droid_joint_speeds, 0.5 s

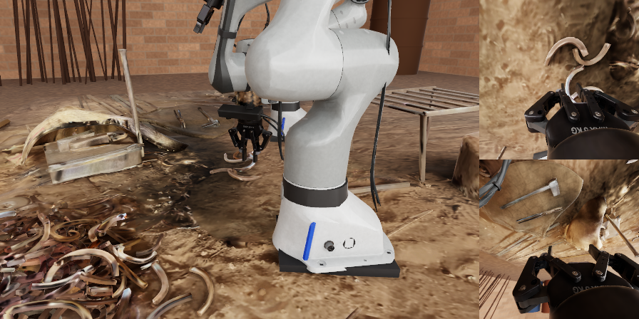R joints -3 -64 -6 -160 -2 127 -7, 354 -431 406, 50 1 -86, -2 100 0, 88. L joints -68 10 -3 -152 2 161 40, 129 -17 35, 0 0 -100, 93 -38 0, 32. Camera 98 936 383, 6 -94 -35, -100 -6 0

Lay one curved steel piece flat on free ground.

[0.00, 0.00, 0.00, 0.00, 0.00, 0.00, 0.00, 0.00, -0.01, 0.10, 0.01, 0.01, 0.02, 0.08, -0.02, 0.63]
